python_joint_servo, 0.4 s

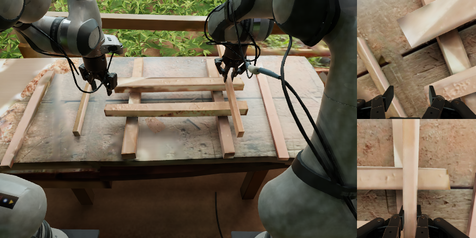R joints 4 25 2 -111 2 136 1, 616 -238 124, 0 4 -100, 3 -100 -4, 22. L joints -10 18 3 -126 1 142 13, 552 243 111, -1 3 -100, -38 -93 -2, 64. Camera -180 -37 797, 66 -1 -75, 1 -100 2
right.servo_j([0.072, 0.440, 0.028, -1.945, 0.040, 2.378, 0.023])
right.gripper.move(0.022)
left.servo_j([-0.169, 0.311, 0.047, -2.192, 0.026, 2.487, 0.231])
left.gripper.move(0.064)

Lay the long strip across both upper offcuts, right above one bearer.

right.servo_j([0.138, 0.415, 0.020, -1.992, -0.013, 2.398, 0.110])
right.gripper.move(0.000)
left.servo_j([-0.103, 0.306, 0.106, -2.235, -0.059, 2.536, 0.113])
left.gripper.move(0.063)
